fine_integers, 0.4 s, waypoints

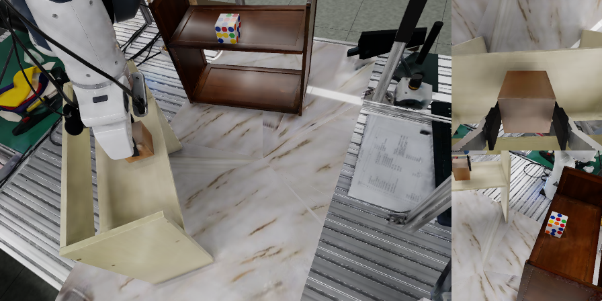R 455 -277 320, -14 -10 -99, 66 -75 -2, 57. Camera 857 -445 771, -38 40 -84, 88 45 -18
45509,-27666,32003,28856,10930,-2528,5725

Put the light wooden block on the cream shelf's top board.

44128,-28880,31030,28302,11757,-2583,1654
